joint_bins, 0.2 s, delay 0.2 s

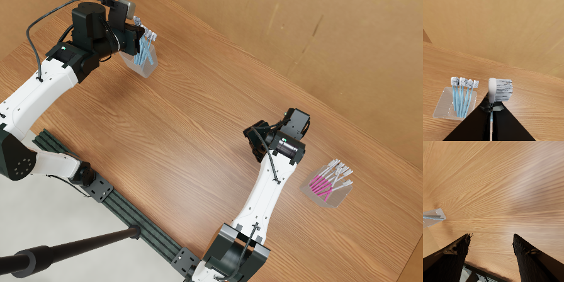R joints 9 115 100 -62 -25 31, 420 -118 166, 16 45 -88, -30 -83 -47, 54. L joints 13 85 70 -17 9 -7, 447 324 280, 85 4 -52, 15 -97 18, 4. Camera 170 -147 946, 21 15 -97, 62 -79 1

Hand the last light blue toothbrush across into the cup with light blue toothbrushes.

128 122 122 133 131 119 141 136 138 144 117 134 140 0
